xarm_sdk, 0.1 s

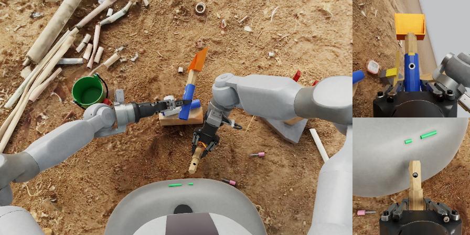R 293 -52 168, -56 29 -77, 42 91 3, 28. L 463 -17 275, 24 -94 -23, -21 -28 94, 32. Camera 148 25 1255, 26 0 -97, -2 -100 0
right.set_servo_cartesian([292.6, -52.0, 168.5, 177.7, -39.3, 156.5])
right.set_gripper_position(245)
left.set_servo_cartesian([463.2, -17.3, 275.3, 103.8, -15.3, 10.5])
left.set_gripper_position(281)

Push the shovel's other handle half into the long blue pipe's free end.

right.set_servo_cartesian([291.3, -38.7, 175.9, 181.3, -44.7, 146.6])
right.set_gripper_position(0)
left.set_servo_cartesian([473.1, -20.8, 281.2, 97.6, -8.6, 14.3])
left.set_gripper_position(0)
